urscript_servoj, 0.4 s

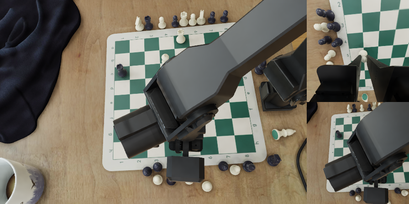R joints 24 84 48 -54 0 28, 205 89 51, 0 0 -100, -8 -100 0, 9. Camera 221 204 563, 9 -35 -93, -99 1 -10
servoj([0.4119, 1.4631, 0.8364, -0.9469, 0.0052, 0.4876])
rq_move(230)

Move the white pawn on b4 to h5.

servoj([0.4848, 1.4552, 0.7985, -0.9163, 0.0052, 0.4660])
rq_move(255)
